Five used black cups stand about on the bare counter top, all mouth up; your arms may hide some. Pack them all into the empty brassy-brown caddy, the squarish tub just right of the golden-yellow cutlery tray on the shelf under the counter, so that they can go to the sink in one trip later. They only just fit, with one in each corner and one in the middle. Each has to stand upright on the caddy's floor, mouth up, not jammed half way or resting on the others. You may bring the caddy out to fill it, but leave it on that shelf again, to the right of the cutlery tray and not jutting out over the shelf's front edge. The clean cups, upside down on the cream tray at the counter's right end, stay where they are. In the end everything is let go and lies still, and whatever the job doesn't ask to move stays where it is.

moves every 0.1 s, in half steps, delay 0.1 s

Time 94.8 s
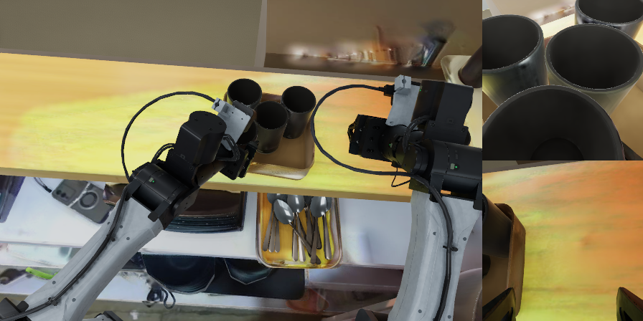C563 R565645338494575566599515492070 L507658345550551570581500442070

hold
hold
hold
hold
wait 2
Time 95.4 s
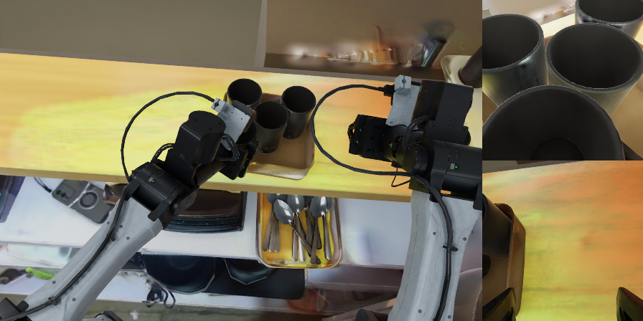C563 R565645338494575566599515492070 L507659345550551570581500442070

hold
hold
hold
R500500500500500500495 L498502498498500500514
R500500500500500500495 L498502498498500500514
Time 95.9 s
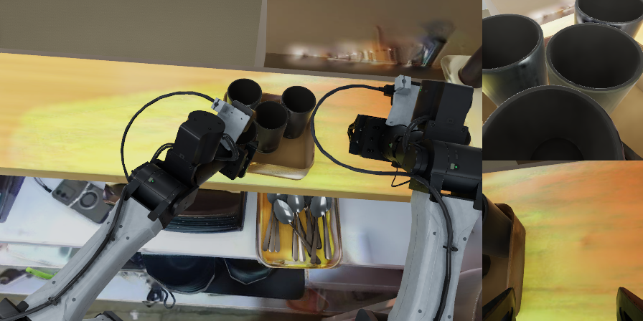C563 R565645338494575566599515492069 L507658345550551570581500441072

R500500500500500500490 L498502498498500500510
R500500500500500500490 L500504498
R500500500500500500490 L502506498
R500500500500500500490 L502506498
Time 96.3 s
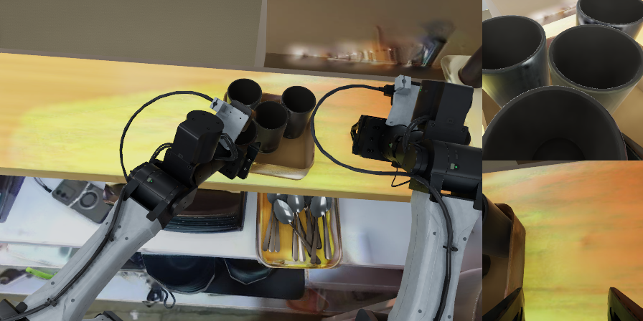C563 R565645338494575566599515492057 L506658345550551570581500442083

R500500500500500500490 L502506498
R500500500500500500490 L502506498
R500500500500500500490 L500506498
R500500500500500500490 L502506498
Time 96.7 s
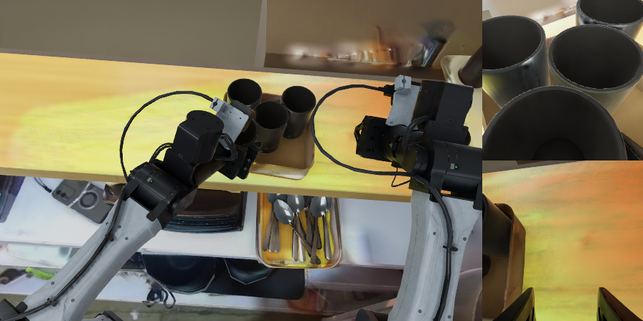C563 R565645338494575566599515492042 L506658345551551570581500441083

R500500500500500500490 L500504498
R500500500500500500490 L500504498
R500500500500500500490 L500506500
R500500500500500500493 L500506500
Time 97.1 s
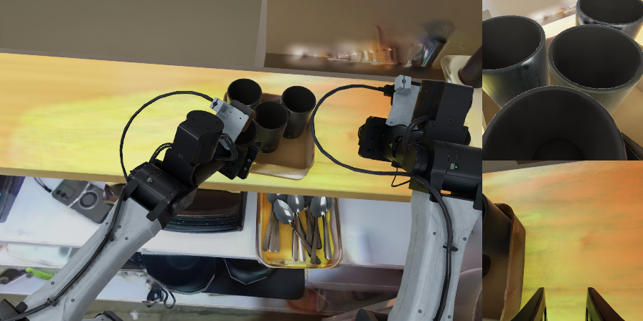C563 R565645338494575566599515492027 L506658345551551570581500441083

L502504498
L500504500
L500504500
L500504500
R485508506 L494492489
R467516511496500499500 L487478480
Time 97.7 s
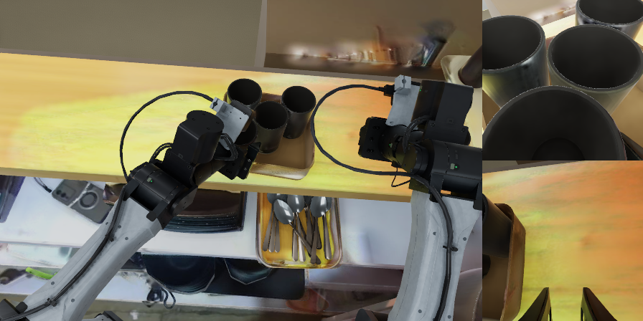C563 R565645338494575566599515492023 L506658345551551570581500441083

R446530519492500499500 L474456466
R429534524492500501500 L466432455
R435540527490504502500 L466422453
R448548529488506502500 L452432453502496500500
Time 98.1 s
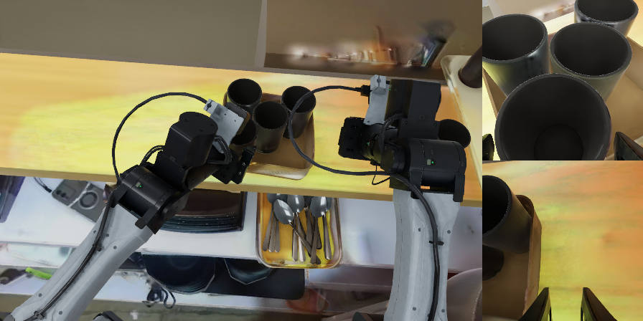C563 R556649340492577563599514495023 L503653340550552569581500441083

R458552531488508502500 L440450455498492502500
R464552528488508502500 L437468461496490503500
R474552526488506502500 L426478469496488503500
R484550525490506502500 L417486475496486503500
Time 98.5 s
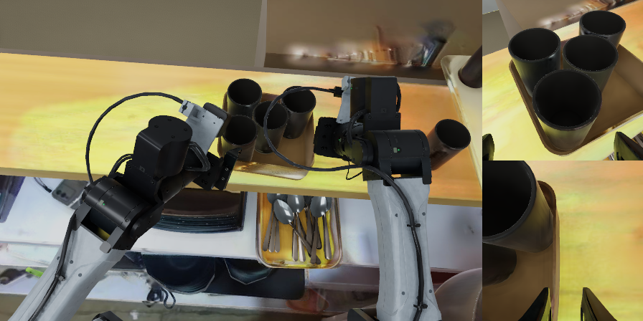C563 R548656343492581558599514493023 L494644333549550571583500444083

R491548522490504500500 L418494479496486503500
R491548520490502500500 L423502476496486503500
R489542518492500501500 L434512478495490505500
R490540516494500501500 L441518483493492505500
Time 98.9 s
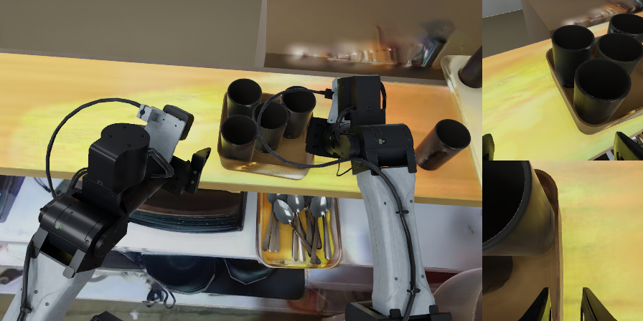C563 R547662345493584554599514491023 L480640330542548577588499452083

R490534514 L455516487495494505500
R490536514496500501500 L466518489494496503500
R490534514 L474516490494498503500
R490534514496500501500 L476514492494498503500
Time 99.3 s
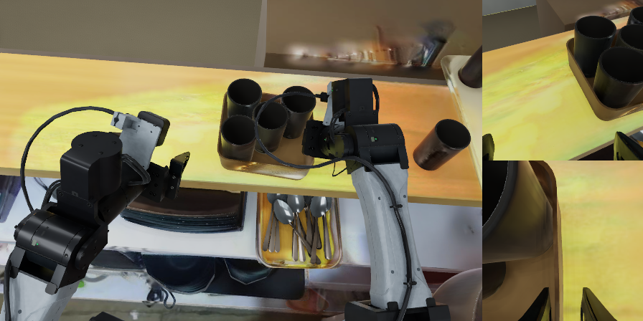C563 R546667346493585552599514491023 L472641328538549579590500457083

R492530511 L483512495
R492526511 L491512495
R492528511496500501500 L498512498
R491528509 L502512500
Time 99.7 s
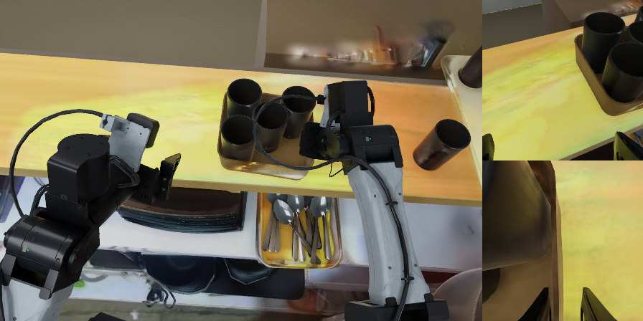C563 R546670347493585551599514491023 L469641327536550579591500458083

R491530509 L502510500
R491530507494500501500 L502510500
R493520507 L502510500
R493512507 L500510500
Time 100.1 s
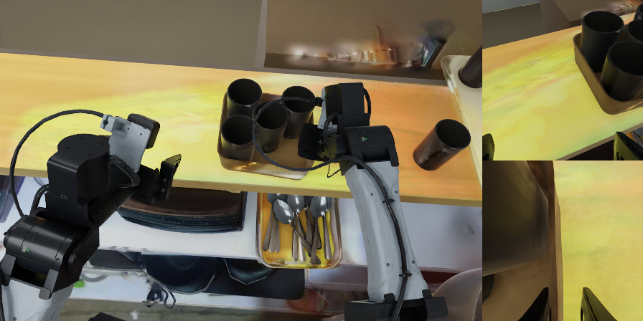C563 R545673348492586550599514491023 L469641327537550578591500458083

R493510505 L500510500
R493508505 L500510500
R493508505 L500510500
R493508505 L500510500
R493508505 L500508502
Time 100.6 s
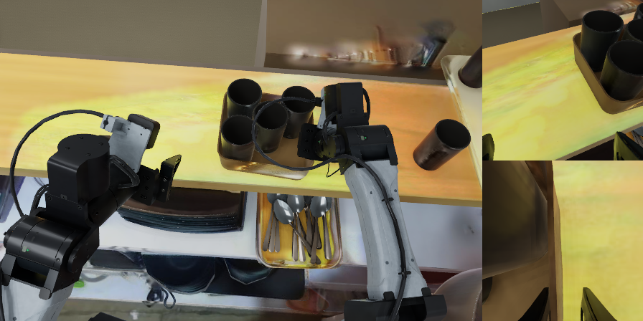C563 R545673348493586550599514491023 L469641327537550578591500458083

R493508505 L500506502
R495508505 L500504502
R496504503 L502504502
L502504502
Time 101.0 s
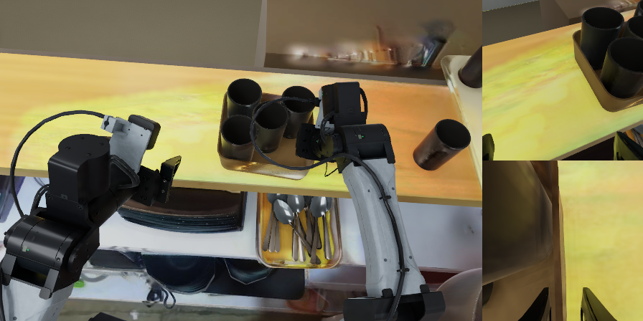C563 R545674348492587549599514491023 L469642327537551578590500457083

L500504502
L500502502
L502502502
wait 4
R500500500500500500477
R500500500500500500477
R500500500500500500493
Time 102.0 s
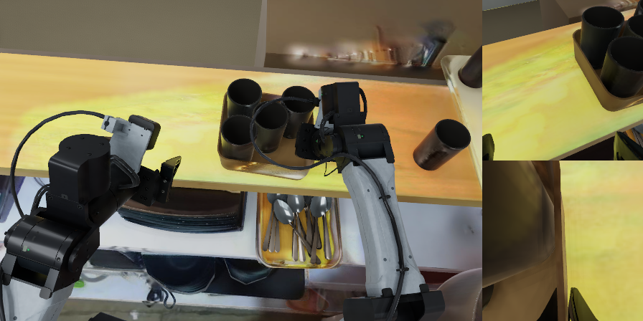C563 R544674349492587549599514491006 L469642327537551578590500457083

hold
hold
hold
R502478498502500502497
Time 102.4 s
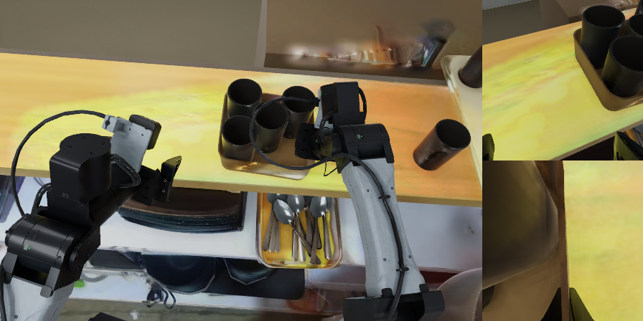C563 R544674349492587549599514491004 L469642327537552577590500457083

R501458494505502505497
R503416481509504509497
R503378471518508511497
R515382453520516511497
R526406437522526511497
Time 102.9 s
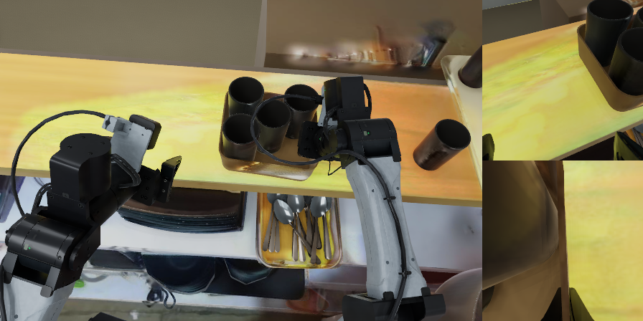C563 R545667346493587548598514489004 L469642327537552577590500457083

R540436419516532510497
R544450410515534508497
R545456416515536506497
R544462422517538505497
